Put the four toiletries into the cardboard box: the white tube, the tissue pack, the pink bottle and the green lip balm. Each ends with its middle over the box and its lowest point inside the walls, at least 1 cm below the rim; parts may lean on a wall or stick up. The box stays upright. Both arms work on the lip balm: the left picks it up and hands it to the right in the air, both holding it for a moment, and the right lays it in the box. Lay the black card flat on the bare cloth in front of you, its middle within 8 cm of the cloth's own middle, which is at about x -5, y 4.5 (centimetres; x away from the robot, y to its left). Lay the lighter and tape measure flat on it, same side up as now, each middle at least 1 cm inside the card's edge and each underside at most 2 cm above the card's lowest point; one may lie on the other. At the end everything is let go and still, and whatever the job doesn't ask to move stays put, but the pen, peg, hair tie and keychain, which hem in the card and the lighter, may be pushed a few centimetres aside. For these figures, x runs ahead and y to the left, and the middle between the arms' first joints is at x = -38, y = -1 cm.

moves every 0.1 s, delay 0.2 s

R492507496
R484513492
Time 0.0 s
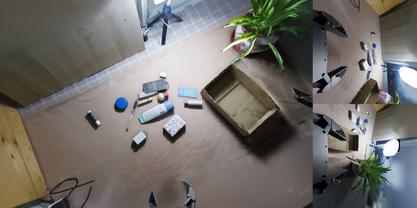C578 R616690315445557561573498568108e668679202 L505728226473558576594499534109e547654104

R468525483
R458532479
R448536473497498500493e499496486
R446535472496498500493e502498496
R444530472497498499492
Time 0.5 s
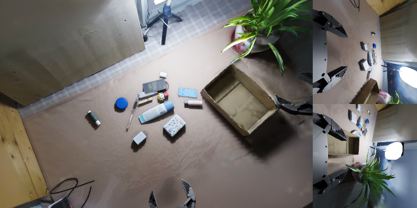C578 R603700310446557562574497567108e664679196 L505728226473558576594499534109e547654104

R442528471496498498495
R439524470496498499495
R440522472497498499500e481510512
R441523470496498499495e481510513
R443522471497498498500
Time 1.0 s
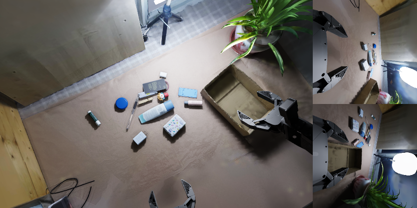C578 R576714297448562559574498567098e657681196 L505728226473558576594499534109e547654104

R441521471497498499500
R439520473497498499500
R443518478492498494500e459512537
R446516480487498489500e454512569
R446511491487498486500e447503590
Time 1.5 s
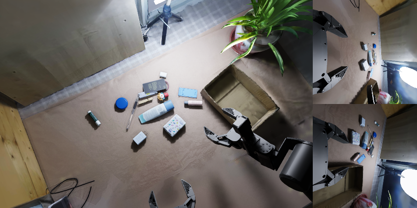C578 R548727282451569553573499569094e642685202 L505728226473558576594499534109e547654104

R441515490485498483500e439489600
R444514490485498483500e442479598
R451513494487498484500e444469591
R472508502492499487500e462474562
R492502511500500492500e482485530
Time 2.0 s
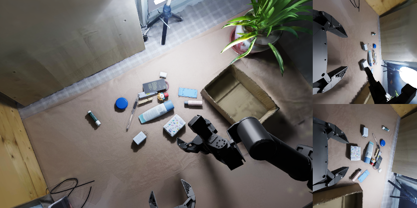C578 R524734273462586533571504570094e624686231 L505728226473558576594499534109e547654104

R499500507
hold
hold
hold
hold
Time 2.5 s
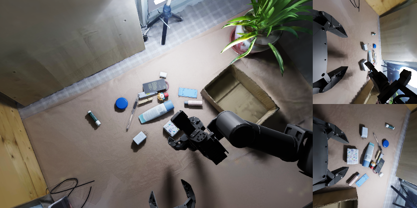C578 R520735274470590530571499571094e615680246 L505728226473558576594499534109e547654104

R497510503
R495520505
R495524506500501500500
R495523506e498493515
R496518505e498491517
R498514508
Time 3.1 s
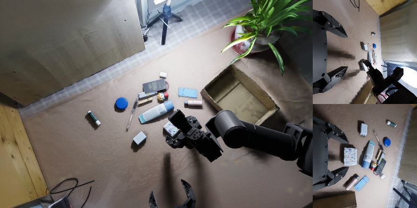C578 R517743276470590530572501570094e614679247 L505728226473558576594499534109e547654104

R498508504500500499461
R499503501500500499462
R497499499500500500469e500496508
R499500498500500500480e501496508
R501500502501500500480
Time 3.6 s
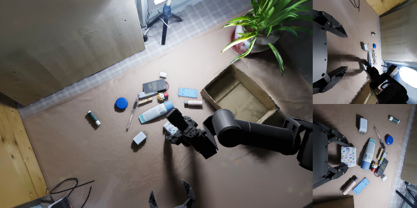C578 R516748278471591530572500570076e613677251 L505728226473558576594499534109e547654104

R501500501500500500481
R500488499
R500476500
R505465506
R511460509
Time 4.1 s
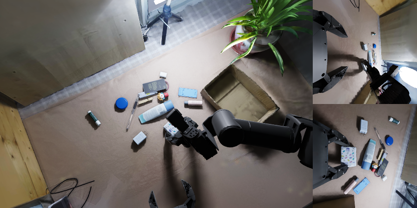C578 R517745277471591530572500570076e614676253 L505728226473558576594499534109e547654104

R507475507e509494515
R501492503e505495511
R502500502
hold
hold
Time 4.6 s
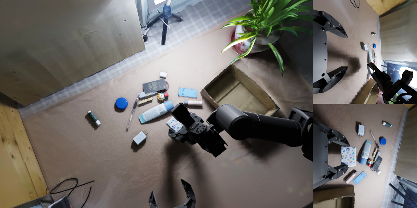C578 R519734280470591530572500570076e617674257 L505728226473558576594499534109e547654104

hold
hold
hold
hold
R506492502500494500490
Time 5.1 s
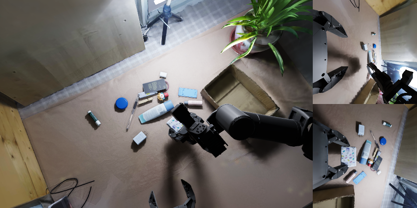C578 R520734280470591530572500570076e618674258 L505728226473558576594499534109e547654104

R512484505500489500490
R518476513501484500490
R522472515501479501490e526476536
R524473518501479501490e528471537
R526478518502479500490
R532483519502480500490
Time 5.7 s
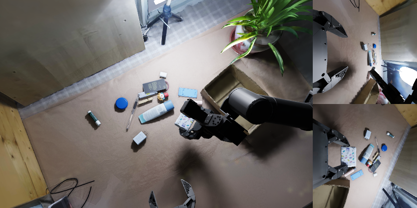C578 R528725282463591520550501587076e627667269 L505728226473558576594499534109e547654104

R540486524502481500490
R546494529501480500490e549460524
R548502530501479500490e554453521
R553507531502477499490e556451514
R558508532501475498490e554454506
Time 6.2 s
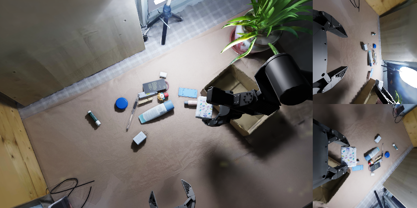C578 R545719292457590505515501599076e645652281 L505728226473558576594499534109e547654104

R560508533501474498490e549460500
R559508534501474498490e541468495
R548515528501479497490
R533521521501485498490
R512530506499492499490
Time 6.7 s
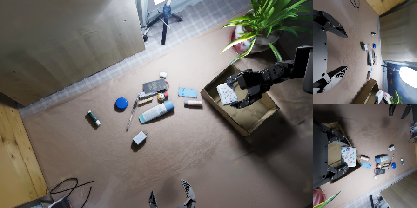C578 R568722307458590489473499596076e666635283 L505728226473558576594499534109e547654104

R502539500
R492541491
R492540490
R495533493e489521495
R498527495e493518494
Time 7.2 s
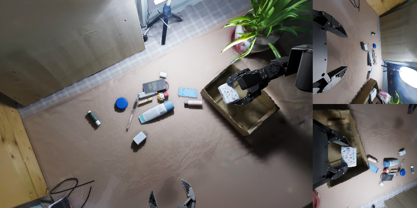C578 R571738310460591485463499593076e665639282 L505728226473558576594499534109e547654104

R499515497499501500514
R500506498500501500510
R499500500500500501508
hold
hold
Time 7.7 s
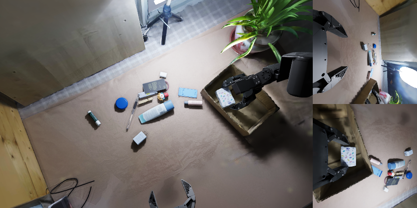C578 R571747308461591485463499593084e661645281 L505728226473558576594499534109e547654104

hold
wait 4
R500490500
R500479499
R496460496
R495449492
